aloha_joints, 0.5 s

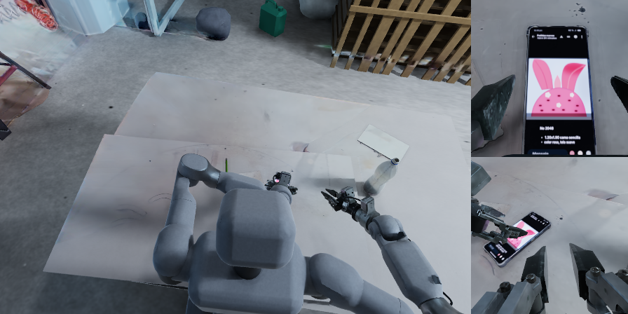R joints 22 -27 -72 124 69 -10 -24, 398 -329 171, 69 49 -53, 58 -82 0, 24. L joints -18 -87 72 -99 -123 -1 -79, 480 -160 54, 63 -15 -76, -23 -97 0, 87. Camera -164 33 1245, 55 3 -84, 9 -100 2
[-0.309, -1.523, 1.257, -1.721, -2.147, -0.017, -1.374, 0.99, 0.382, -0.464, -1.259, 2.162, 1.196, -0.178, -0.422, 0.28]

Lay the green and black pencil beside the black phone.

[-0.372, -1.402, 1.220, -1.860, -2.173, 0.027, -1.368, 1.00, 0.390, -0.361, -1.288, 2.266, 1.266, -0.256, -0.165, 0.27]
